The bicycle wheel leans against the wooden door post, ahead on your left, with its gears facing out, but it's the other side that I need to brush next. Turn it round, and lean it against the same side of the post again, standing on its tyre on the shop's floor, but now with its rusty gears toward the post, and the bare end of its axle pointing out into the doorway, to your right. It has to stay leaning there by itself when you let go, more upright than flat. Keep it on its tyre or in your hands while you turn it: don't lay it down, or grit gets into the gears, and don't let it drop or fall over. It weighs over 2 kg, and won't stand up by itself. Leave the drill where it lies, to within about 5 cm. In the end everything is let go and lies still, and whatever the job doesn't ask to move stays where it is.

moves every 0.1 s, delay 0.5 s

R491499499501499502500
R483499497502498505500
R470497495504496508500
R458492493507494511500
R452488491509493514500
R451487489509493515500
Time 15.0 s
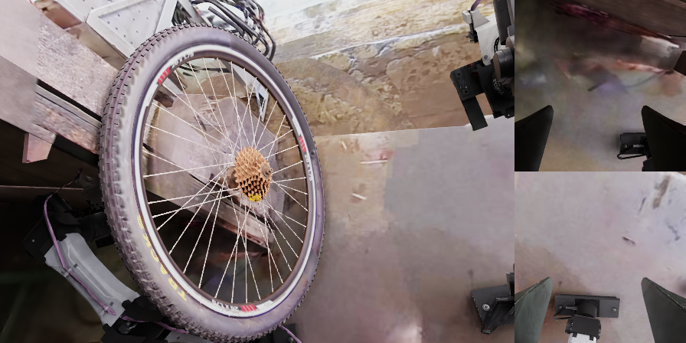C553 R530670341491590542599503514087 L326668318494586551599500511087

R451488488507493515500
R450489487506493516500
R464491490504495512500
R465491488503495513500
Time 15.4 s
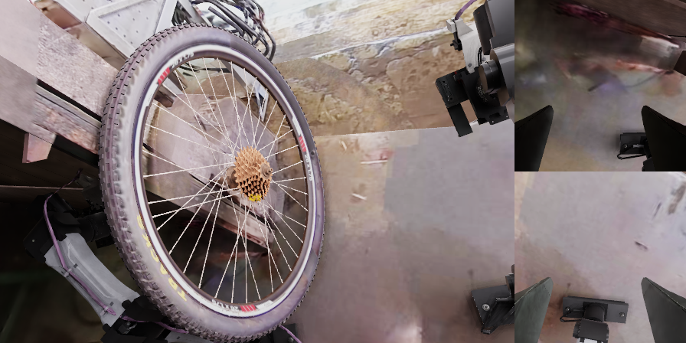C553 R522671341485589543598507519087 L326668318494586551599500511087

R461490487504494514500
R454488484505492516500
R467489485503495512500
R468489484502494513500
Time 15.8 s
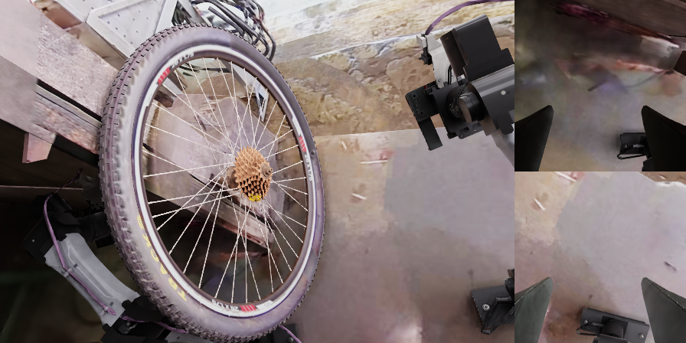C553 R507669339471583548594517528087 L326668318494586551599500511087

R464489483502493514500
R457489480502491516500
R456487477501490516500
R457487475500490517500
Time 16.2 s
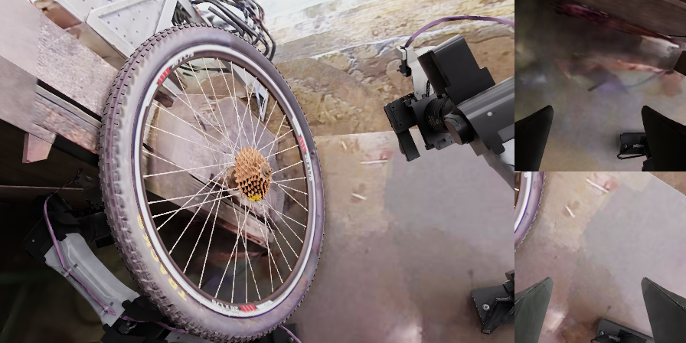C553 R496667336458576549590526535087 L326668318494586551599500511087

R459487475500491516500
R459486474500491516500
R460485474500490516500
R462485474500490516500
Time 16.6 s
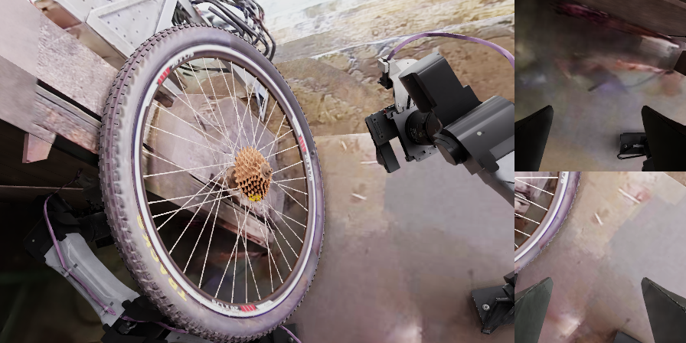C553 R484666333446569548583535543087 L326668318494586551599500511087

R463485473500490515500
R463483472500490515500
R464482472500491515500
R466481472500491515500
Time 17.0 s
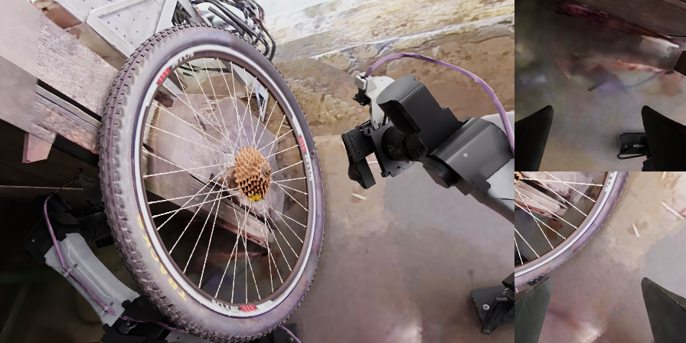C553 R468662326430557543570547553087 L326668318494586551599500511087

R467481472500492515500
R467480473501492515500
R469480473501493514500
R470480474501494514500
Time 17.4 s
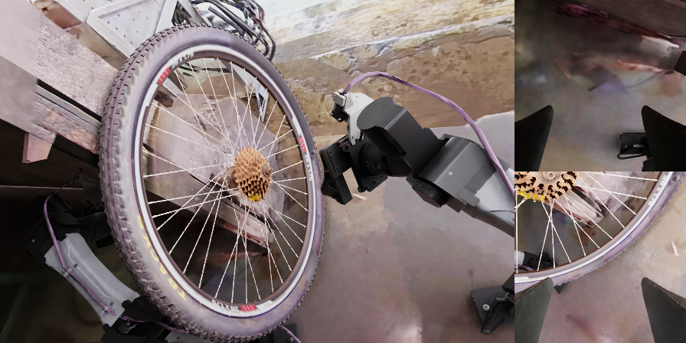C553 R457659320419546537558555560087 L326668318494586551599500511087

R469481475500494514500
R480490485499497508500
R480492485498497507500
R476488482500496510500
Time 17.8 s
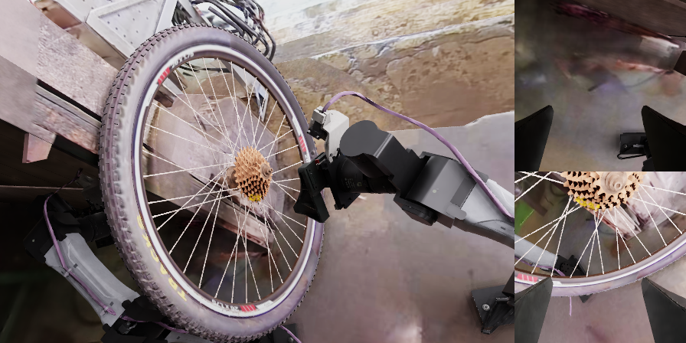C553 R444653312409530528541561567087 L326668318494586551599500511087

R471483476500495513500
R472485475499494513500
R472484475499494512500
R474485476499495511500
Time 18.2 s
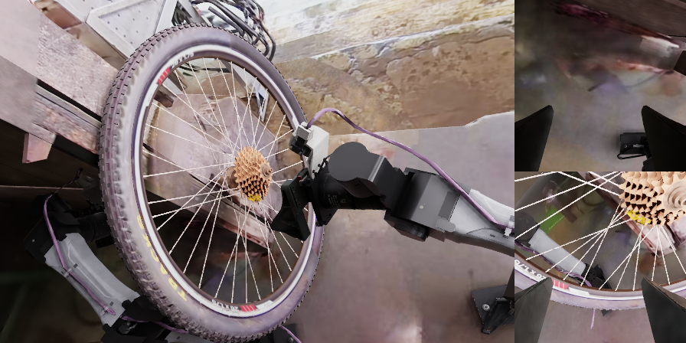C553 R435647304404517522527565571087 L326668318494586551599500511087

R472478471499493514500
R469470467499492517500
R468462464499492519500
R469453463498492521500
